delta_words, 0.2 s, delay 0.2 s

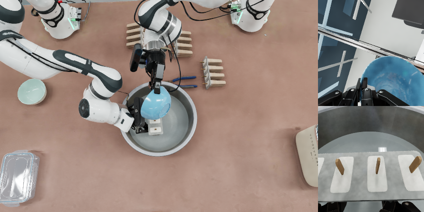R -60 1009 272, 67 74 5, 8 1 -100, 61. L -27 715 297, 4 -29 -96, -31 91 -29, 7. Camera 1042, -3 95 32, 100 3 0

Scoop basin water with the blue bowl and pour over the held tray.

R left 4 up 37 away 2 tipleft 1 close 40 L right 81 near 39 tipaway 15 ccw 4 tipleft 19 close 6
